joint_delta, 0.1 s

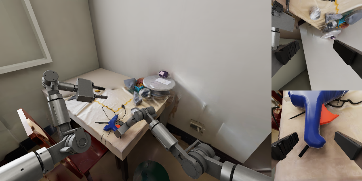R joints 150 -107 -96 -34 0 68 -17, 634 110 30, 35 42 -84, 76 -65 0, 78. L joints 19 106 -116 -86 -11 112 -121, 713 209 313, 41 -79 -45, 91 35 21, 77. Torso joints 0. Base. Camera 53 0 733, 85 0 -52, 0 -100 0

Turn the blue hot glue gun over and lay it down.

R493500500468499526500499 L500500500500500500500501
